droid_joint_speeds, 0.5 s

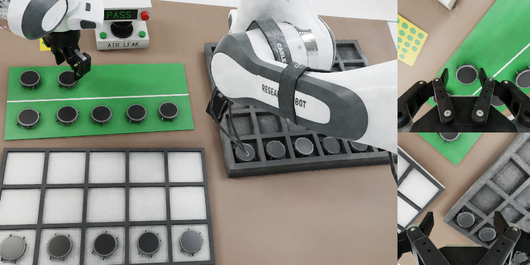R joints 10 0 12 -122 0 123 -23, 497 -195 138, 0 0 -100, 72 -69 0, 87. L joints -18 34 -9 -90 6 124 19, 656 155 37, 2 -1 -100, -69 -72 -1, 60. Camera 3 -1 858, 51 -15 -85, -4 -99 15

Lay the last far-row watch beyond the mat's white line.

[0.00, 0.00, 0.00, 0.00, 0.00, 0.00, 0.00, 0.00, 0.18, -0.31, 0.01, -0.15, -0.05, -0.17, 0.21, 0.00]
